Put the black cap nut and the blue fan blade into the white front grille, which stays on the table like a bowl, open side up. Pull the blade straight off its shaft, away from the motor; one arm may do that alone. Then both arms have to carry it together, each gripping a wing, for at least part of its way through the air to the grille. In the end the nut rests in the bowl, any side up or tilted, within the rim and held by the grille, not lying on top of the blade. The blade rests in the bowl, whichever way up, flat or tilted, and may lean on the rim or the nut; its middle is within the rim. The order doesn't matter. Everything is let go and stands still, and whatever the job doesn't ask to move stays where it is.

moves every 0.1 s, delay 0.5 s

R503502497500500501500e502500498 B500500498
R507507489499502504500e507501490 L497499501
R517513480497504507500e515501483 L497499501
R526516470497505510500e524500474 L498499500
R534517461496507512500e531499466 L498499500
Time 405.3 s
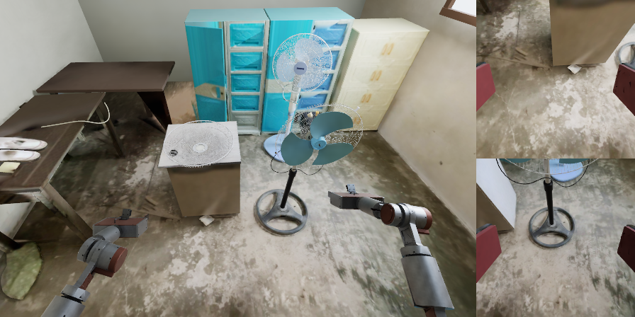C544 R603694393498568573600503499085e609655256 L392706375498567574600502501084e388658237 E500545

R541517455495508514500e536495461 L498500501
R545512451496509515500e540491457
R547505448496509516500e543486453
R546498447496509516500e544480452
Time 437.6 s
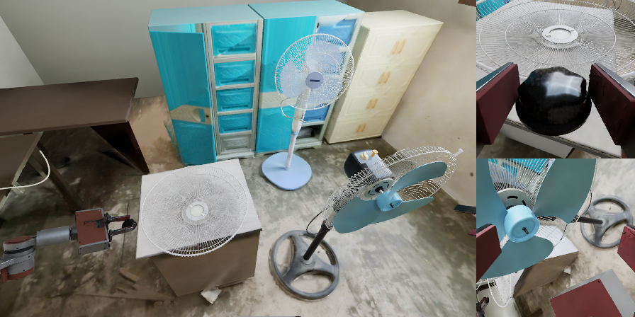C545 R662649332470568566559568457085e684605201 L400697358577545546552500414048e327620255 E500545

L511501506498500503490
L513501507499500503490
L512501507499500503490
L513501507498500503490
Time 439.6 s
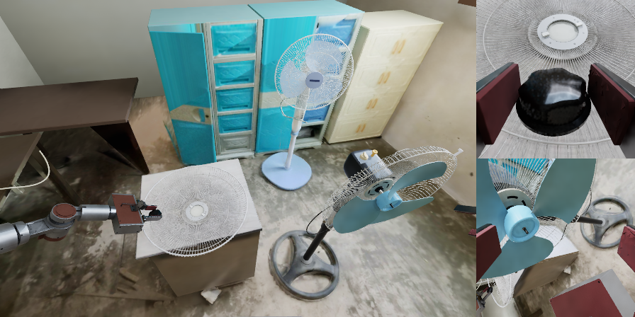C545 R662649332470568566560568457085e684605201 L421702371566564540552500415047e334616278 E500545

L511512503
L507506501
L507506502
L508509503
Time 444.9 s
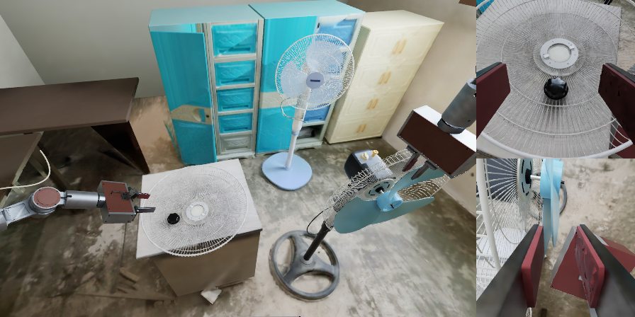C545 R618619350507599509536506407022e661509288 L420681369565565540552500415063e327609274 E500545

R500505500
R500505500
R501504500
R501504500
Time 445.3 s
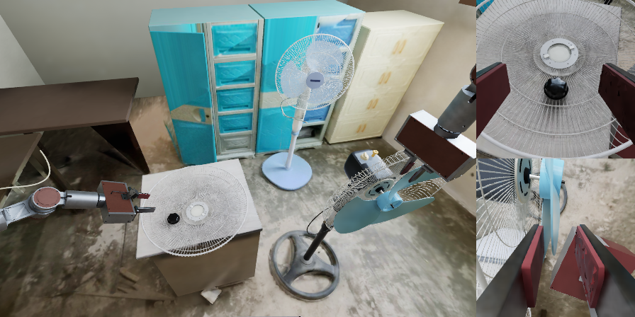C545 R618623350507599509536506407022e661510289 L420681369565565540552500415063e327609274 E500545

R500504500
R500503500
R501503500
R500503501
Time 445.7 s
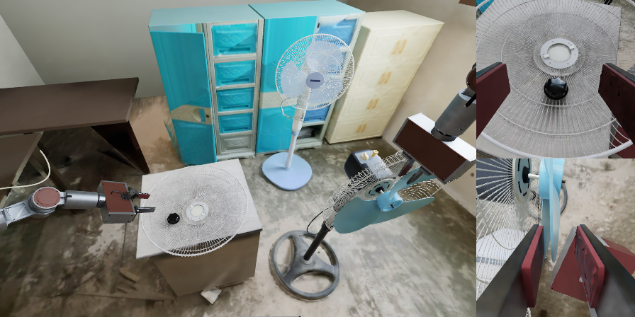C545 R618625351507599509536506407022e661511290 L420681369565565540552500415063e327609274 E500545

R500503501
R500502500
R500502500
R500502500
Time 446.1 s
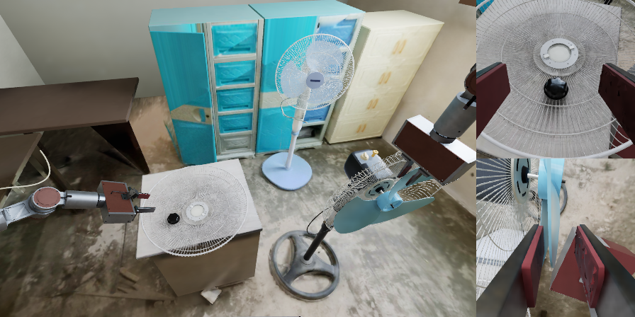C545 R618626351507599509536506407022e661511291 L420681369565565540552500415063e327609274 E500545

R501503500
R501503500
R500502500
R500502500
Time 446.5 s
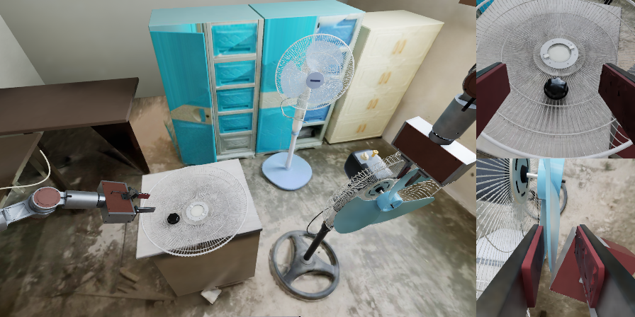C545 R618627351507599509536506407022e661512291 L420681369565565540552500415063e327609274 E500545

R500503500
R500502500
R500500500500501500478
R500500500500500500478
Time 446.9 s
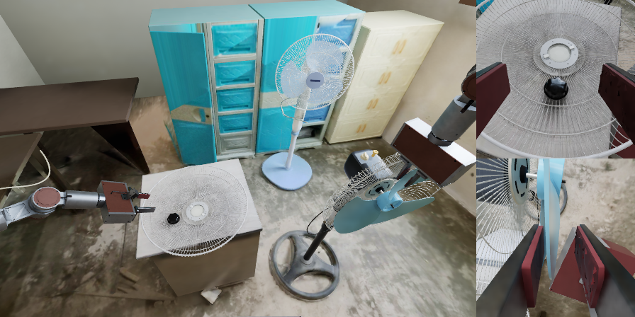C545 R618628351507599509536506407022e661512292 L420681369565565539552500415063e327609274 E500545

R500500500500500500494
R500500500500500500494
R500500500500500500494
hold
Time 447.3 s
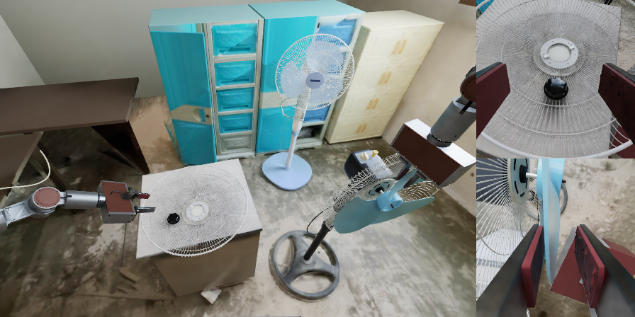C545 R618629351507599509536506407014e661512292 L420681369565565539552500415063e327609274 E500545

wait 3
R501500499497500499494
R501500498495499499494
R500501497495499499494
R500501497495499499494
R501501494497500499494
R503501490
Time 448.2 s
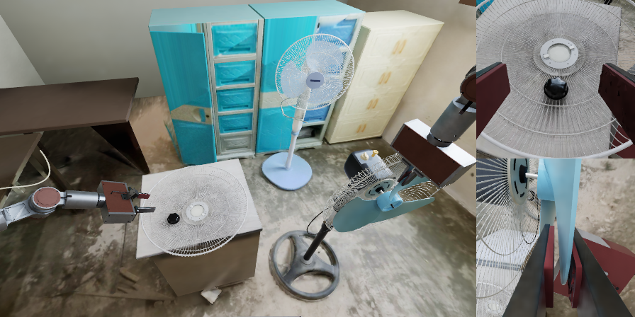C545 R618629351507599508536505407007e660513292 L420681369565565539552500415063e327609274 E500545

R504500488
R503500487
R503501487
R504501486
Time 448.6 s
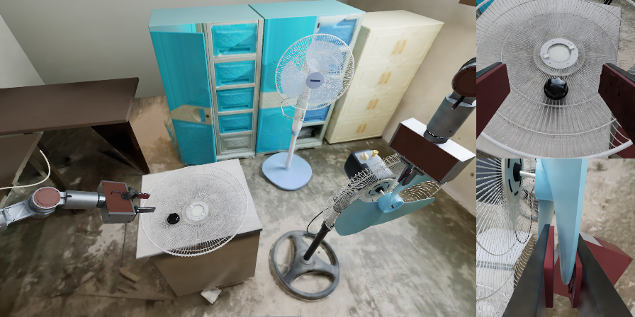C545 R619629350508600502538499407007e659513294 L420681369565565540552500415063e327609274 E500545

R503500491
R502500491
R503501488
R503501489
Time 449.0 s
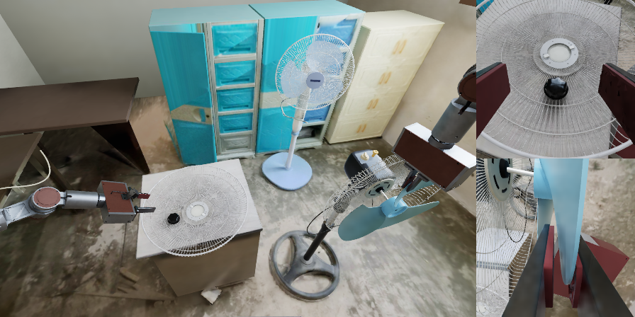C545 R619629345508600501538498407007e660512292 L420681369565565539552500415063e327609274 E500545

R502502489500499501494 L501500497500500499500
R501503488499498502494 L502500494499499497500
R500504487499497502494 L502500493499498496500
R500503490 L502501495
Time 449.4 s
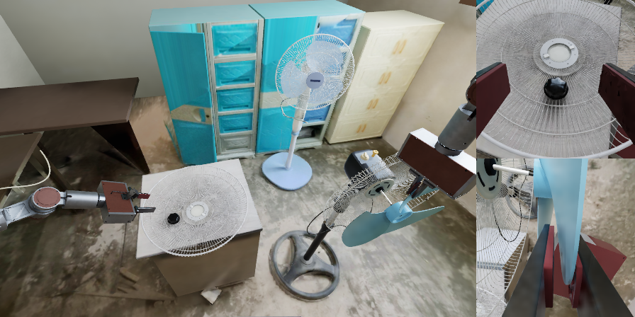C545 R621630340509600501537497407007e662512289 L420681369565565539552500415063e327609273 E500545

R498505492498496503494 L503501494499498497500
R495508493497494505494 L503499491498497495500
R495510491497494505494 L503500489497497495500
R495510492498494505494 L503500490498497495500
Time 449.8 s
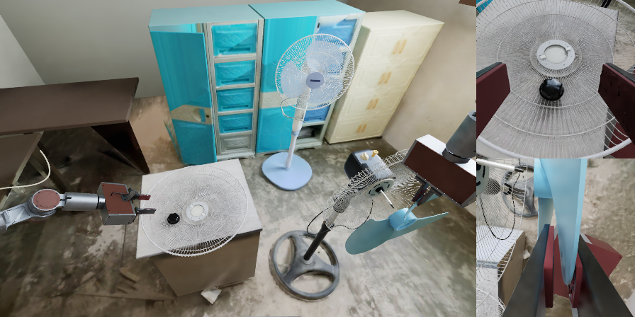C545 R622631335507600500539497408007e665512287 L421681367567563539553498415063e327610272 E500545

R495510492498494505494 L503500490499497495500
R494510492497493506494 L503501489498497495500
R494510491497493506494 L504500489498497495500
R495509492497494505494 L503500490498497495500
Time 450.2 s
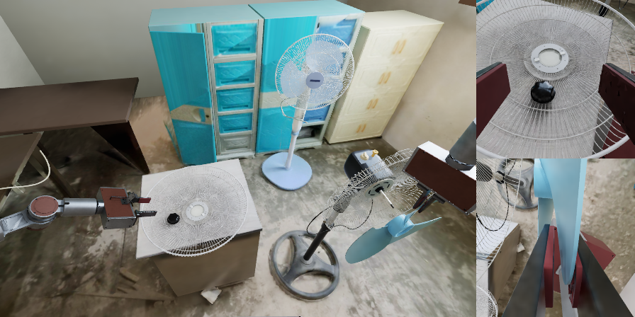C545 R621633331503600497546496411007e668515285 L423681364569560541555493417063e327612268 E500545

R495509492497494505494 L503501490498497495500
R494510491497493505494 L503500489498497495500
R494511491497493505494 L503500488498497495500
R495510492497494505494 L503500490498497495500
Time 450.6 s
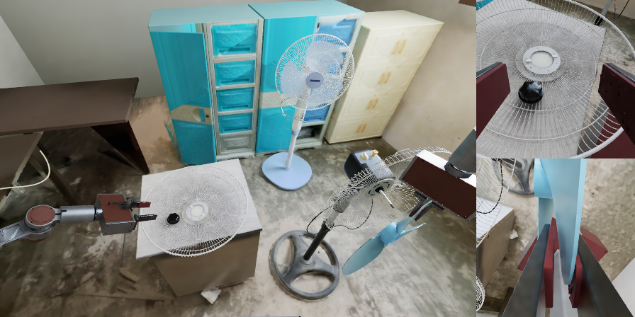C545 R619638328496600493556497417007e672520285 L424681360571556542558486420063e326615263 E500545

R495509492497494505494 L503500490498497495495
R494510491497494505494 L504500489498497495495
R494510491497493506494 L504501489498497495500
R495509492497494505494 L503501490498497495500
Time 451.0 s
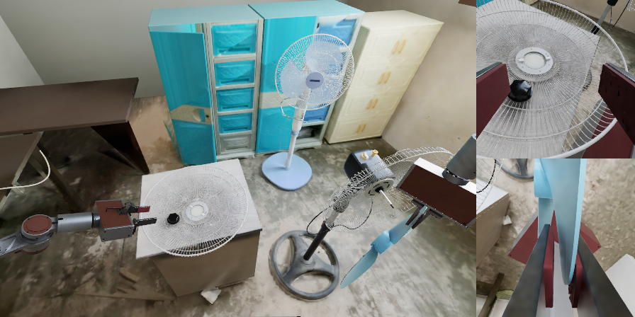C545 R616642324489599488564498423007e675525285 L425681356573552544560480423063e326617257 E500545

R495509492497494505494 L503500490498497495500
R494510491497493505494 L504500489498497495500
R494511491497493505494 L504500489498497495500
R495509492498494505494 L503500490498497495500
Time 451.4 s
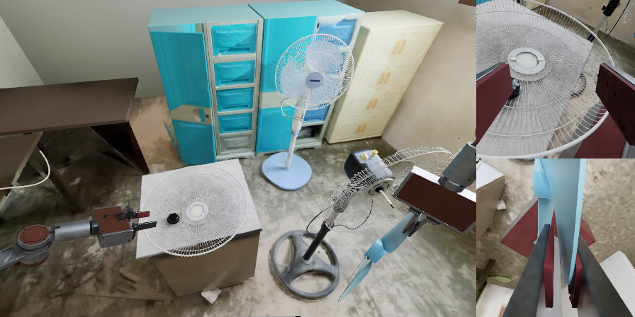C545 R614646321483597482572500430007e676530286 L426680352575548546562474426059e327620251 E500545

R495509491497494505494 L503500490498497495500
R495510491497493506494 L503500489498497495500
R494510491497493506494 L503500489498497495500
R494509492497494505494 L503500490498497495500
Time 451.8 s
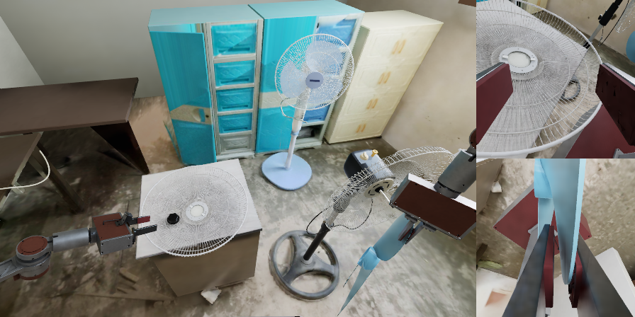C545 R611650318478595477578503438007e677535287 L428680347576543548563467430059e328624244 E500545

R494509492498495505494 L503500491499497495495
R493510491499496506494 L503500490499497495495
R493510491500496507494 L503500490498497495500
R493509491500496507494 L503500490498498496500e505504487
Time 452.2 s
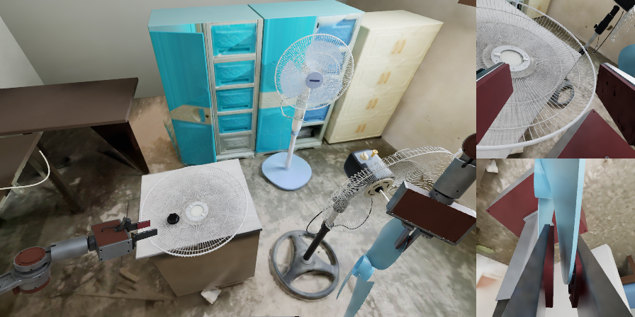C545 R609654314473592470584507446007e678540289 L429680343577539550563461433059e330628237 E500545

R495507493499497505494 L503500493499498497500
R494507494500498505494 L502500493499498496500
R492507493502499507494 L503500491498497495500
R491508492503499508494 L503500490498497495500
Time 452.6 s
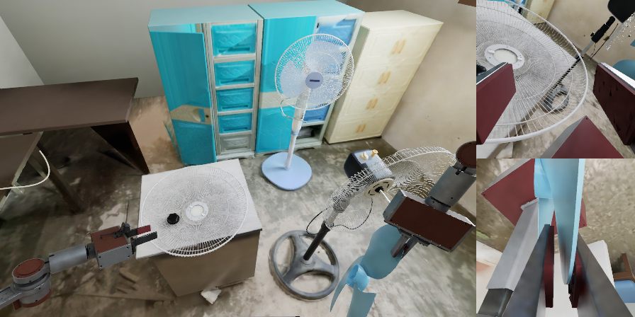C545 R607658310468588466587513453007e679545289 L430680339577534553563455437055e333631230 E500545

R492508492503500508494 L503500490498497495500
R495505494501500505494 L502500493499498497500
R494505494502501506494 L503500492499498497500
R491506494504502509494 L503499490498497495500
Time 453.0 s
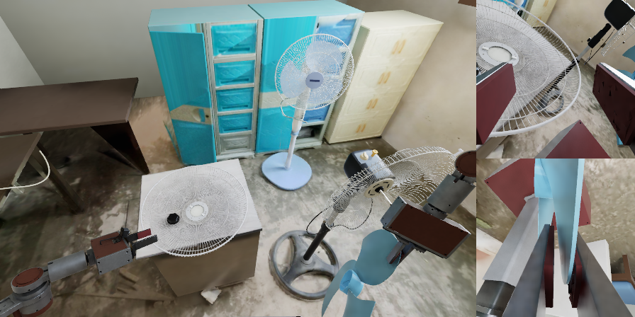C545 R604661307462586465588521457007e681549288 L432679336578531555562450440054e336633224 E500545

R491508492505503509494 L504500487497497494500
R493505494503502506494 L503500491498498495500
R493504494503503507494 L503500491498497495500
R491505494505504509494 L504499488498496494500
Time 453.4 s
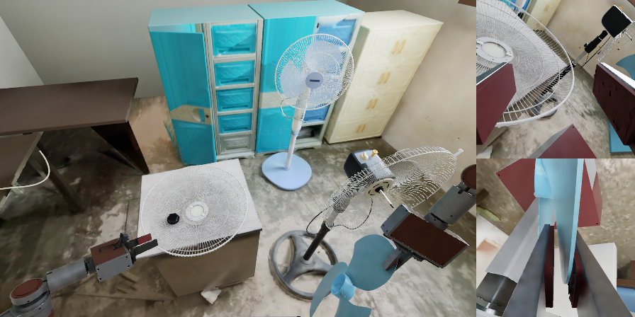C545 R601664304454582467585531459007e684553284 L433679333577528557562445444054e340636218 E500545

R491506493506505509494 L504499486498496493500
R491506493506505509494 L504499486498496493495
R492506493505505509494 L504500486497496493495
R492506493505506509494 L504500486497496493500
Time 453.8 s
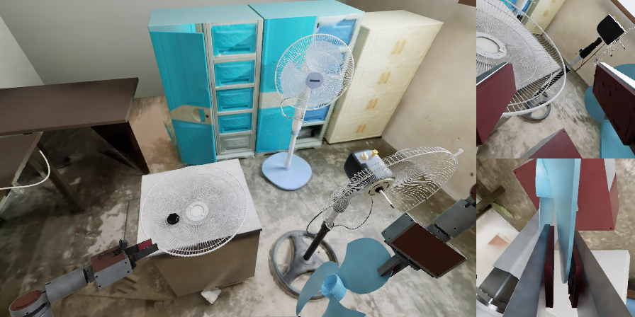C545 R597666302444578473580544459007e688558277 L434679328577524560559439448054e344638211 E500545

R495503495503504505494 L503500492498497496500
R495503495502504505494 L503500492499497496500
R492504495505504508494 L503499489498497495500
R491506492505505510494 L504499487497496493500
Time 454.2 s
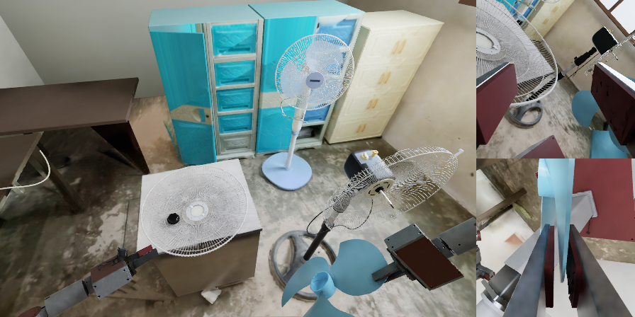C545 R593669299432571484570558459007e692563269 L436679323575518563556432453051e351640202 E500545

R491506492505505510494 L504500487498496493500
R492507492504506509494 L504500486498496493500
R491506492504506509494 L504499486497496493500
R491506492505505509494e501527473 L505499486497496493495
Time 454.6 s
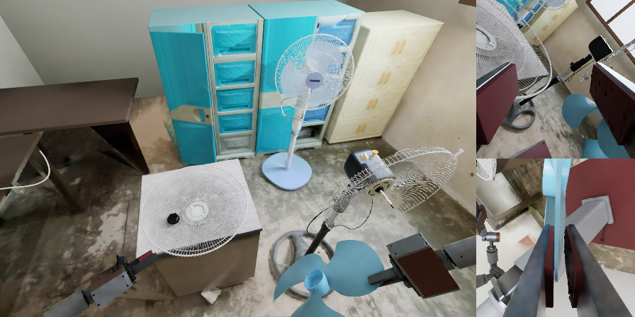C545 R590670297424564493561568460007e694567262 L437678319573514566553427457050e357641194 E500545

R492507491505505509494 L505500487498496494495
R493508489504505509494 L504500487498496493500
R492508489504505509494 L504499486497496493500
R491508488504505509494 L504499486497496493500
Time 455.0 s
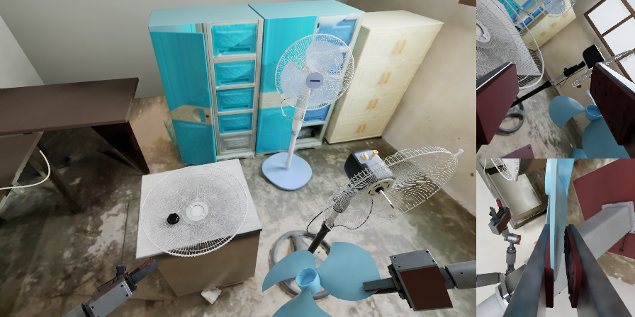C545 R586672295415553503548579462007e695575255 L439678313571509570547420463050e365641186 E500545

R491507488505505510494 L504499487498496493500
R494504493503503506494 L502500493499498496500
R493504495503503505494 L502500492498497496500
R490504496505504508494 L503499489498496495500
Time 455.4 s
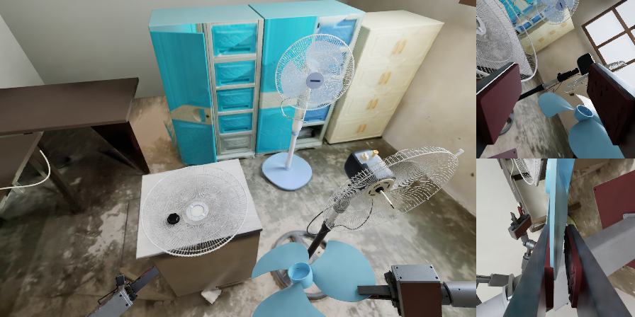C545 R582674293410540514534588467006e695588242 L441677308567505574541414468046e373640179 E500545

R487505494505505510494 L504500486497496494500
R487505497506505509494 L504500487497497494500
R486504499506504508494e472535469 L505500488498497494500
R486503500506504507494e469535469 L505499489498496494500
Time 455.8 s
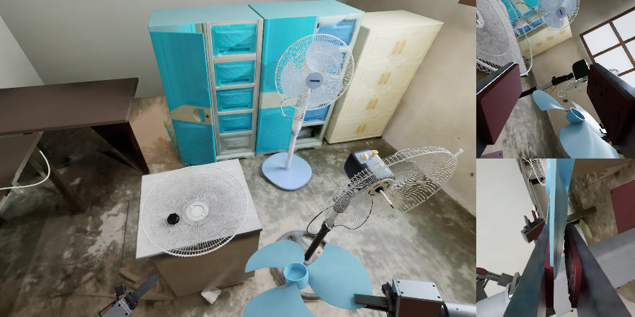C545 R579677290407529522522593471007e691602227 L443677304564502577535410473046e380638173 E500545

R488503499505504506494 L504499491498497495500
R489503502504503504494 L503500492499498496495
R488503505504502503494 L504500493499498497495
R487502506504502503494e470525483 L505500494499498497500
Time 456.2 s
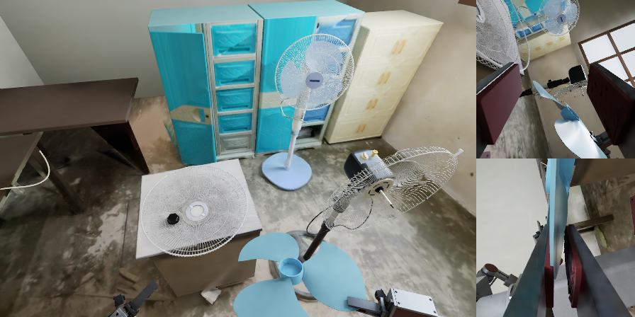C545 R574679289406515530509597478007e683614217 L444677299560499580529407477046e386636168 E500545

R487502506504502503494e466526480 L505500494499498497500
R487503506504503503494 L505500494499498497500
R486503505504503503494 L505500494499498497500
R490501504503502503494 L503500495499499498500
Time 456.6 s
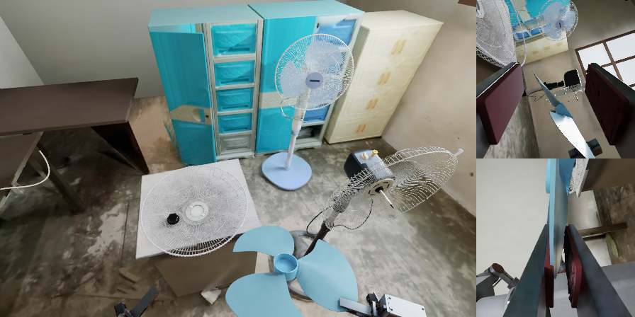C545 R569681289406506535500599484007e673625208 L446677295557497582523405480043e392634164 E500545

R491500505503501502494e475515492 L505499496499499498500
R489501507503501501494e472517491 L507500496499499498500e513497496
R488502508504502501494 L508500497499498498500
R488502507504502502494 L509500496499498498500
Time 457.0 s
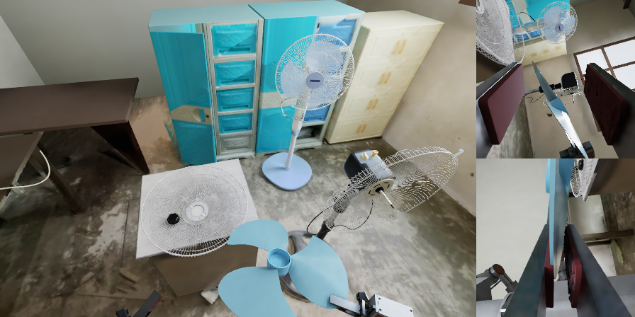C545 R564682291407500538496599490006e662634202 L448676292554495584520404482041e396633162 E500545

R488501508503502502494 L509500496499499498500
R487501508503502502494 L508500496500499498500e503499498
R488502508503502501494e478512500 L508499496500499498500
R489501506503501501494e479510499 L507499497499499498500
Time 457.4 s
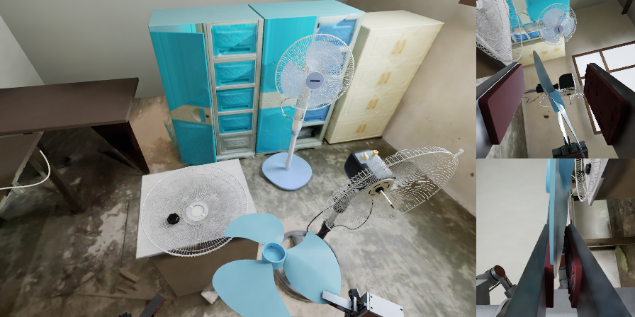C545 R559683293408496540493600494006e652640200 L450676291553495585517403484041e400632161 E500545

R489501507503502502494 L508500498
R489501508503502502494 L509500499
R488501508503502501494 L509500500
R488501508504502501494 L509501500
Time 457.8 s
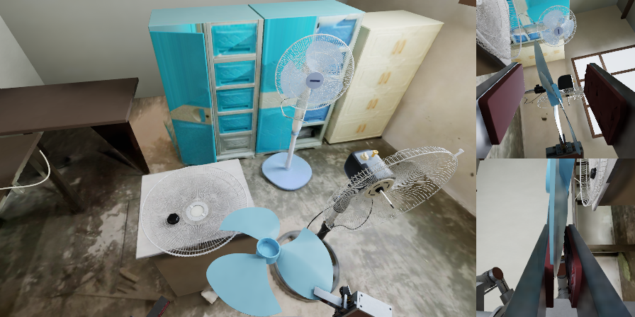C545 R554684296410492542491600499006e645644201 L454676289551494586515402485041e404631160 E500545

R488502507504501502494 L510500500500500499500
R487501507503501502494 L510500500e498501501
R487501508503502502494 L510500499e497501501
R489501507503502501494 L508500499
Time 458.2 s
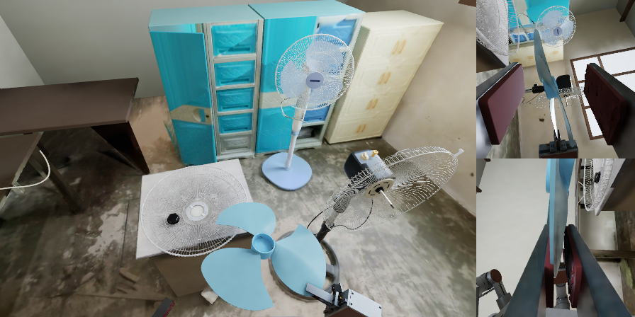C545 R550685299411489544489599503006e637648201 L457676288550494586513402485041e406630159 E500545

R489501507503502501494 L508500500
R489502507503502501494 L509500501
R488501507503501502494 L510500501
R488501507503501502494 L509500500
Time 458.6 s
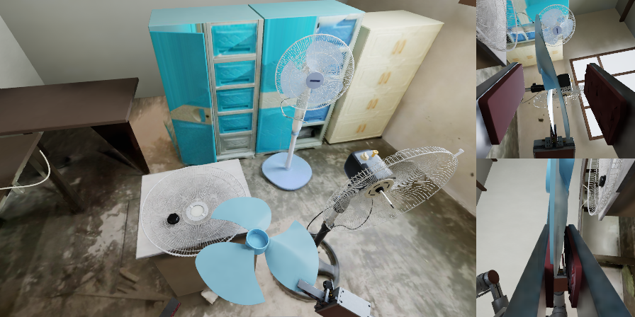C545 R545686302412485545487599508006e631651204 L461676288550493587512402485041e408631159 E500545

R489500507503502501494 L508500500e496502501
R490501506503502501494 L507500500e494502502
R491501505 L507501500
R492500506502501501494 L506500500
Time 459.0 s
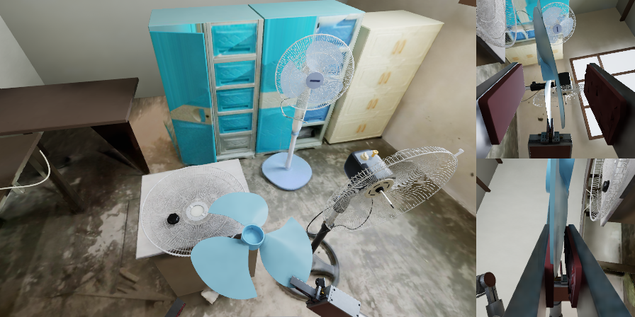C545 R540687305414482547486598512006e624654206 L465676288550493586512402486041e409631160 E500545

R493501505502501501494 L505500500
R494500504502501501494 L505500500
R497500502 L503500501
R497499502 L503500501e493502502
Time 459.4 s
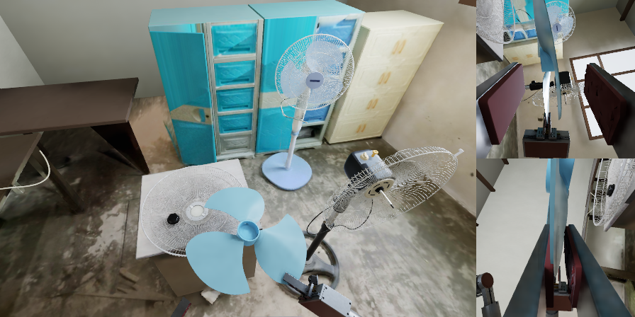C545 R536687307415478548485597517006e619656208 L468676288550493586512402486041e410632160 E500545

R496500503502500501494 L504500500e492502502
R495500503 L503500500
R495500503 L503500500
R496500503501501500494 L503500500
